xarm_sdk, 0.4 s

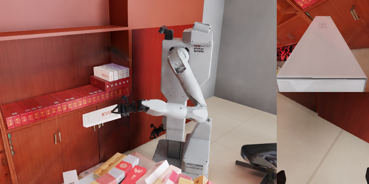R 291 -317 -237, 74 1 -67, 1 -100 0, 89. L 387 527 413, 94 5 -34, -18 -76 -62, 43. Base. Camera -185 1995 1138, 24 -91 -34, -97 -26 0
right.set_servo_cartesian([291.5, -316.7, -236.6, -179.9, -48.0, 0.4])
right.set_gripper_position(842)
left.set_servo_cartesian([387.3, 527.4, 412.9, -118.4, -45.1, -66.0])
left.set_gripper_position(410)
base.move(0.0, 0.0, 0.0)

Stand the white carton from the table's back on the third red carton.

right.set_servo_cartesian([291.3, -316.7, -236.6, -179.9, -48.0, 0.4])
right.set_gripper_position(841)
left.set_servo_cartesian([408.0, 489.8, 426.8, -119.7, -49.7, -67.5])
left.set_gripper_position(345)
base.move(-0.1, 0.0, 0.0)
